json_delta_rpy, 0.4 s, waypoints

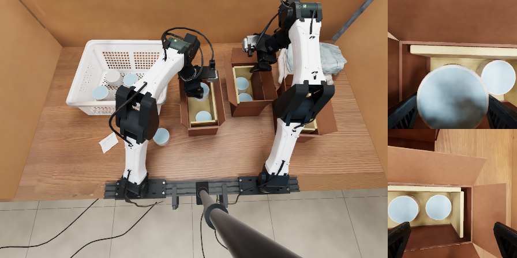R 469 -209 206, 19 40 -90, 98 3 21, 90. L 387 0 128, -3 -38 -93, -100 -5 5, 72. Camera -27 33 790, 34 -1 -94, -3 -100 0

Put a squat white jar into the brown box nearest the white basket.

{"right": {"position": {"x": -0.1, "y": -0.5, "z": -0.7}, "rotation": {"roll": 0.0, "pitch": -0.2, "yaw": 0.0}}, "left": {"position": {"x": -11.3, "y": -8.8, "z": -37.0}, "rotation": {"roll": -3.1, "pitch": -2.0, "yaw": -0.4}, "grip": 0.33}}
